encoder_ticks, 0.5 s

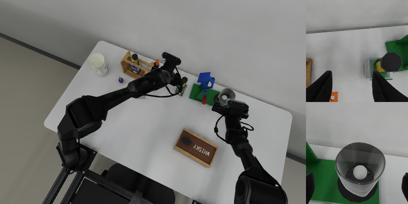R joints 7 115 -59 -8 -20 5, 508 -232 108, 84 16 -52, 18 -98 0, 99. L joints -33 118 -102 23 45 -38, 488 62 188, 61 -8 -79, -11 -99 2, 42. Camera 109 -19 869, 31 14 -94, 42 -91 0
2127,3351,1378,1954,1818,2108,99,1668,3385,888,2313,2561,1612,42

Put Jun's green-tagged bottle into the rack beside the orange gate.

2127,3351,1378,1954,1818,2108,100,1600,3450,803,2377,2613,1513,42
